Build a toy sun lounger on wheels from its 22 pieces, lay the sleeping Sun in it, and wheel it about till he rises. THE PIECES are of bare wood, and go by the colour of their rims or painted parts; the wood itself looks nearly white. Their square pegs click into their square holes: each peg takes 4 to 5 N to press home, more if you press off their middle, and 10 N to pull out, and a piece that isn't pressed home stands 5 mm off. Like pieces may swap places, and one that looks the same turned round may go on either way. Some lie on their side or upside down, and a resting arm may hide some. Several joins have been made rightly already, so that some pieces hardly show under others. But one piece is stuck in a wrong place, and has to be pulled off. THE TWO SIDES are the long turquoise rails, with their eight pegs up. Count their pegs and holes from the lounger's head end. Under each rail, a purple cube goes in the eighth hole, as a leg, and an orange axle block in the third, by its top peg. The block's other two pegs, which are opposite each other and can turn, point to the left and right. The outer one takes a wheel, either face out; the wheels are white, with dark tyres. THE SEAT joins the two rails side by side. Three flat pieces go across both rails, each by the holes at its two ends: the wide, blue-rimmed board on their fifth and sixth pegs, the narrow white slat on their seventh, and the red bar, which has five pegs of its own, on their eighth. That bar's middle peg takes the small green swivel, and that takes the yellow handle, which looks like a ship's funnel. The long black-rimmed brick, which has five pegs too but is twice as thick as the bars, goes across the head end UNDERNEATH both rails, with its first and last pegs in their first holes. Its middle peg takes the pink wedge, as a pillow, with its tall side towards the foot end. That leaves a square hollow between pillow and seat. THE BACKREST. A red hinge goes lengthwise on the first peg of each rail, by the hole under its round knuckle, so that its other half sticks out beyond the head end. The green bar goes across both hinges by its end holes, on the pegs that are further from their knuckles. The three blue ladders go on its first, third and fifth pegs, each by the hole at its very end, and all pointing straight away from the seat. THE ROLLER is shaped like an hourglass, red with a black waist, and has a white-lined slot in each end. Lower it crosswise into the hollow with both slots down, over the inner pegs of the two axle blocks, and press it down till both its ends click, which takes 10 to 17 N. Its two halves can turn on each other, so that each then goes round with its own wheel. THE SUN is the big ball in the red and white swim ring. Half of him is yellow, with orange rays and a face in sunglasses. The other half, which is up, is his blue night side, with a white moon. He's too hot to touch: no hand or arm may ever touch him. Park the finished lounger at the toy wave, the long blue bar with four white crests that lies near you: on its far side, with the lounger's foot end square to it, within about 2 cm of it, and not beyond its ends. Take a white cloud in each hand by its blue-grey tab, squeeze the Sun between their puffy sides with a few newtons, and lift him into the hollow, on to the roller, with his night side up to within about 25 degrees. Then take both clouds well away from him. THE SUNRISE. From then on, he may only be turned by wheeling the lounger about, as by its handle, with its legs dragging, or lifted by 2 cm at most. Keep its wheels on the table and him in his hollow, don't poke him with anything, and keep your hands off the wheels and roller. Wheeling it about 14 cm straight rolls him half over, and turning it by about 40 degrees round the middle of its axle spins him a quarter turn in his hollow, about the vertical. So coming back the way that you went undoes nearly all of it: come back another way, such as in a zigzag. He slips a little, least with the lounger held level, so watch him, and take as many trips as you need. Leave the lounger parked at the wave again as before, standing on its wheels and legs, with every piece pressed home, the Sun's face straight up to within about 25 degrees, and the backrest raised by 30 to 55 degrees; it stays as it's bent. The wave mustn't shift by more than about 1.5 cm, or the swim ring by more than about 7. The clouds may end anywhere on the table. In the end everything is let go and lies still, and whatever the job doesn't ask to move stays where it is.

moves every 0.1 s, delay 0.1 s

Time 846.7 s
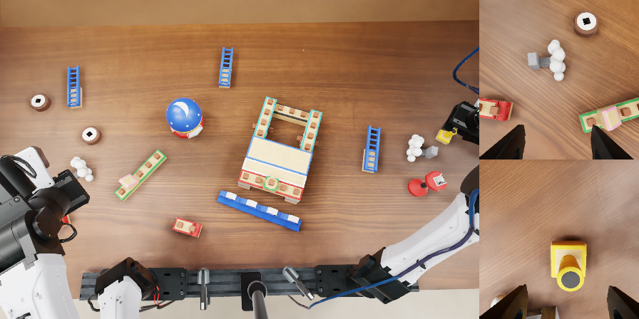C572 R640687332509599515585501447055 L410654290470582548584500554043

hold
hold
hold
R501511500
R502520499499501501500
